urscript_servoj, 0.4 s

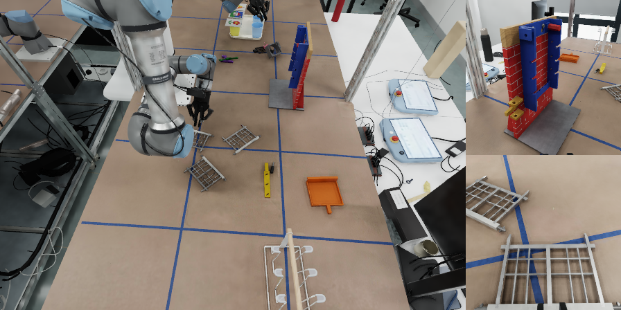R joints 11 -64 111 -134 100 180, 193 -296 42, -16 -62 -77, -97 26 0, 18. L joints -49 -96 -100 -177 -113 -24, 498 282 276, 41 -76 -50, -88 -47 0, 21. Camera 403 -1124 972, -2 58 -82, 100 6 1
servoj([0.2000, -1.1128, 1.9369, -2.3418, 1.7466, 3.1370]) # right
rq_move(202) # right
servoj([-0.8629, -1.6839, -1.7373, -3.0854, -1.9809, -0.4239]) # left
rq_move(194) # left

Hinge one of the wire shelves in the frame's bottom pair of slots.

servoj([0.1963, -1.1455, 1.9444, -2.3173, 1.7462, 3.1397]) # right
rq_move(201) # right
rq_move(195) # left
